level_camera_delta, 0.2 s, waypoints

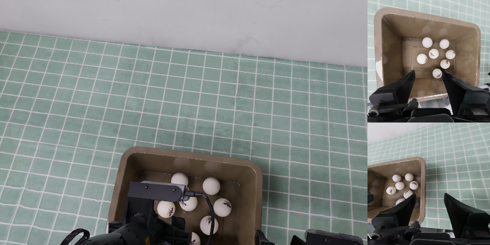R 171 619 19, -7 81 59, 97 19 -14, 63. L -44 628 53, 26 92 30, 96 -23 -13, 63. Camera 753, -1 93 38, 100 1 0

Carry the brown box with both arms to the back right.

R488501506500499501501 L459492505511497501501
